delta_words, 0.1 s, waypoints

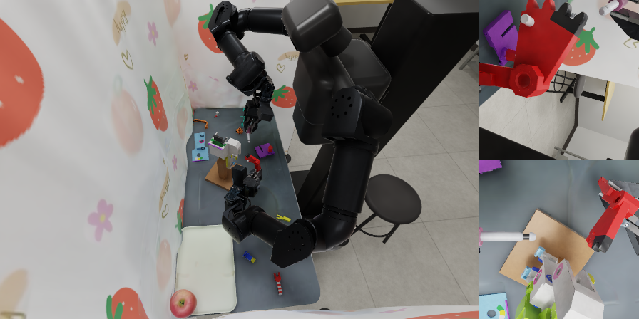R 39 722 650, -28 94 -22, -95 -30 -5, 15. L 78 818 490, 51 27 82, 86 -22 -46, 10. Camera 956, 0 83 56, 100 0 0

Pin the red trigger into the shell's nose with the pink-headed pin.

R left 1 tipaway 0 close 15 L left 14 up 2 away 8 tipaway 0 close 10
